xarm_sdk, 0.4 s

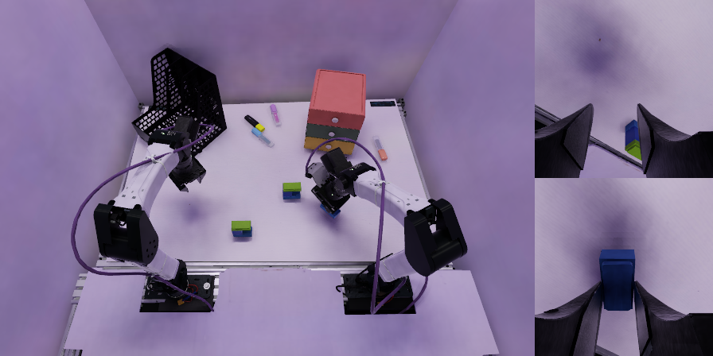R 244 -180 55, 23 22 -95, 69 -72 1, 30. L 285 268 149, 23 22 -95, 67 -74 -1, 43. Camera -185 8 952, 52 2 -86, 0 -100 -2
right.set_servo_cartesian([244.3, -180.1, 55.5, 179.7, -18.5, 44.0])
right.set_gripper_position(312)
left.set_servo_cartesian([285.1, 268.4, 148.6, -179.3, -18.6, 41.6])
left.set_gripper_position(449)

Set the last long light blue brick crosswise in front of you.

right.set_servo_cartesian([204.1, -130.4, 60.7, 180.2, -19.3, 59.2])
right.set_gripper_position(178)
left.set_servo_cartesian([285.0, 268.2, 148.6, -179.3, -18.5, 41.6])
